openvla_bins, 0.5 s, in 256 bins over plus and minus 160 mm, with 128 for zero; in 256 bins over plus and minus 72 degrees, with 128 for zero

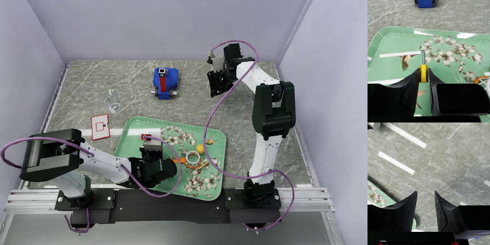R 139 -132 1000, -38 12 92, 85 -35 40, 34. L -108 92 888, 5 -68 74, 100 5 -2, 15. Camera 878, 1 -53 -85

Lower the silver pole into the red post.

202 173 114 106 151 146 100 128 128 128 128 128 128 0
